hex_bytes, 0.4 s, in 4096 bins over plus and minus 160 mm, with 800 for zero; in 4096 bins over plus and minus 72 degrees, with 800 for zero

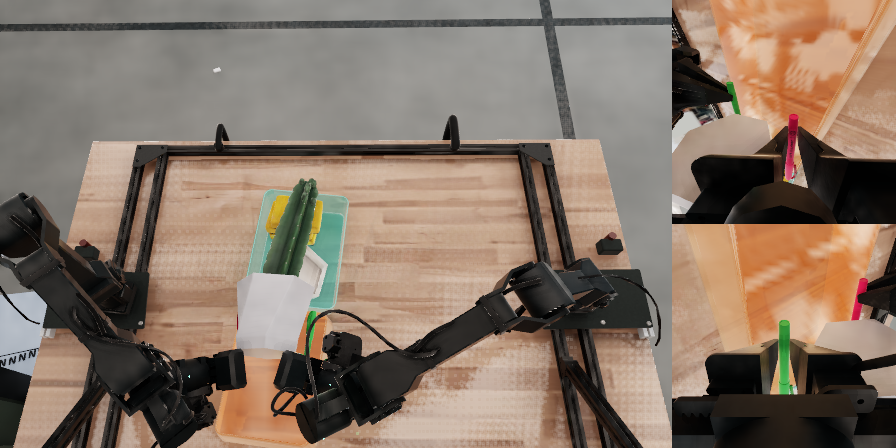R -72 920 159, -55 76 34, -78 -62 11, 10. L -203 923 170, 58 77 26, -80 60 0, 10. Camera 1010, -2 90 45, 100 2 0

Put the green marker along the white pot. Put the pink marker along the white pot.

81B841852800800800FFF8167BC84C800800800FFF
